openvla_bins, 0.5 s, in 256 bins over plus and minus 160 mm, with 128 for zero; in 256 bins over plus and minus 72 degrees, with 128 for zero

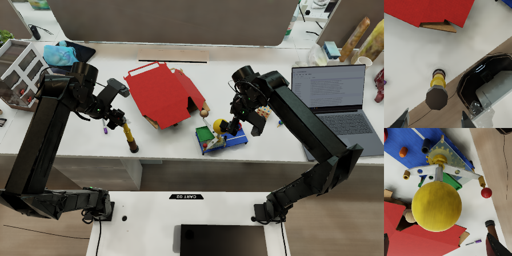R 123 -25 798, -32 37 87, -44 75 -49, 84. L -243 -33 738, 25 22 94, 79 52 -33, 45. Camera 869, 2 -53 -85

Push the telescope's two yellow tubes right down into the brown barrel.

131 128 128 128 128 128 238 128 128 128 128 128 128 129
